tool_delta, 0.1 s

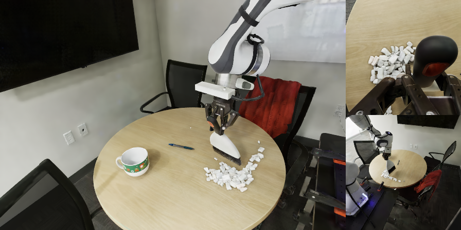R 127 421 605, -22 95 -21, -66 1 75, 39. Camera 640, -5 49 87, 100 10 0

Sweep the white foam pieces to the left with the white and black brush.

R487488430499500501461
